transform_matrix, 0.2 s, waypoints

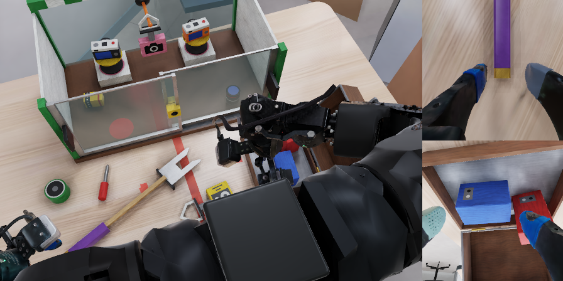R 225 -168 73, -3 -28 -96, 97 -23 3, 79. L 195 271 49, 23 -54 -81, -92 -40 1, 37. Camera -51 66 787, 45 -16 -88, -34 -94 0
right matrix: 0.226 0.974 -0.031 0.225 0.934 -0.226 -0.277 -0.168 -0.276 0.033 -0.960 0.073; gripper: 0.079
left matrix: 0.326 -0.917 0.230 0.195 -0.740 -0.399 -0.542 0.271 0.589 0.006 -0.808 0.049; gripper: 0.037

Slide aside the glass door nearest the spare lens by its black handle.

right matrix: 0.321 0.946 0.033 0.233 0.929 -0.308 -0.205 -0.168 -0.184 0.097 -0.978 0.088; gripper: 0.080
left matrix: 0.326 -0.917 0.229 0.195 -0.740 -0.398 -0.543 0.271 0.589 0.008 -0.808 0.049; gripper: 0.039
